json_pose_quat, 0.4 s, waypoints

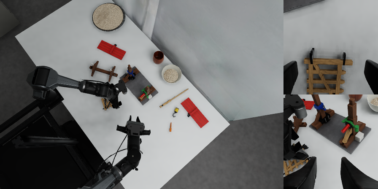R 302 -162 204, 50 66 -56, 66 -71 -24, 32. L 307 20 77, 16 -7 -98, -27 -96 2, 87. Camera 259 -277 1132, 16 20 -97, 77 -64 0
{"right": {"position": [0.302, -0.162, 0.204], "rotation": [0.268, -0.842, -0.269, -0.384], "gripper": 0.032}, "left": {"position": [0.307, 0.020, 0.077], "rotation": [0.022, 0.987, -0.133, 0.085], "gripper": 0.087}}

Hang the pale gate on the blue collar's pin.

{"left": {"position": [0.315, 0.019, 0.039], "rotation": [0.006, 0.985, -0.167, 0.044], "gripper": 0.088}}
